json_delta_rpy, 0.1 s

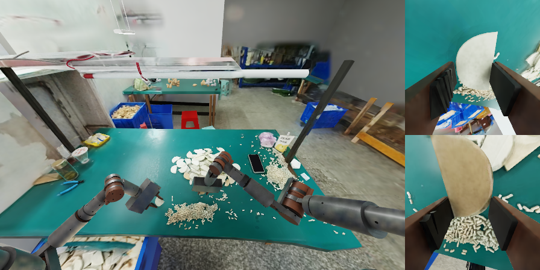R 540 0 72, 19 19 -96, 2 -98 -19, 41. L 491 248 61, 13 -40 -90, 75 -56 36, 38. Base. Camera 150 -2 781, 79 0 -61, 0 -100 -1

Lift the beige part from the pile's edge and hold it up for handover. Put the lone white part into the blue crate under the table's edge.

{"right": {"position": {"x": -1.9, "y": 6.9, "z": 2.7}, "rotation": {"roll": 0.9, "pitch": -1.9, "yaw": 4.8}, "grip": 0.36}, "left": {"position": {"x": -14.1, "y": 15.8, "z": -1.6}, "rotation": {"roll": -1.1, "pitch": -1.0, "yaw": -4.5}, "grip": 0.36}, "base": {"forward": 0.2, "left": 0.4, "turn_left": 0.3}}
